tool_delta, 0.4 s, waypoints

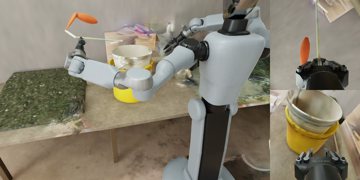R 243 474 1424, -73 68 8, -21 -33 92, 36. L -331 280 1082, -16 -21 97, -53 84 9, 11. Camera 809, -1 51 86, 100 1 0

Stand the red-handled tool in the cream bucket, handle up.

R500500500500500500501 L517455511512510517489
